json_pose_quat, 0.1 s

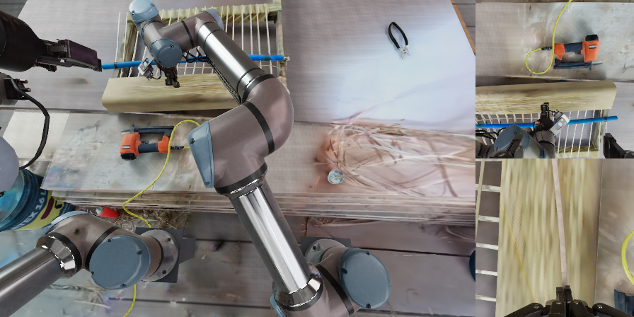R 647 299 153, -1 0 -100, -100 -9 1, 3. L 376 341 540, 50 0 -87, -1 100 0, 88. Camera 75 -2 866, 34 4 -94, 5 -100 -2
{"right": {"position": [0.647, 0.299, 0.153], "rotation": [0.002, 0.739, -0.674, -0.002], "gripper": 0.003}, "left": {"position": [0.376, 0.341, 0.540], "rotation": [0.258, -0.005, 0.966, 0.001], "gripper": 0.088}}

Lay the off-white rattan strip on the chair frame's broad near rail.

{"right": {"position": [0.650, 0.298, 0.149], "rotation": [0.002, 0.739, -0.673, -0.002], "gripper": 0.000}}
